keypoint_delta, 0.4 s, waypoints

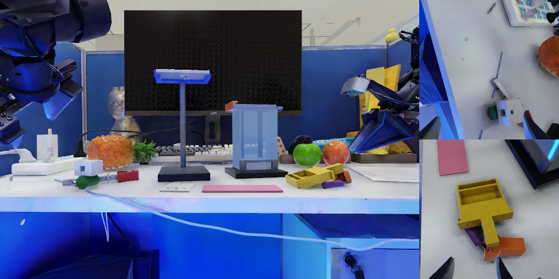R 272 25 446, -69 69 19, 22 -5 97, 33. L -263 -13 363, -45 59 67, 29 -62 73, 64. Camera 99, 0 2 100, 100 1 0

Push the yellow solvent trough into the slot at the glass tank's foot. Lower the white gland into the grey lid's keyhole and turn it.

R498499549528518451502524445 L506491534467534464522524463
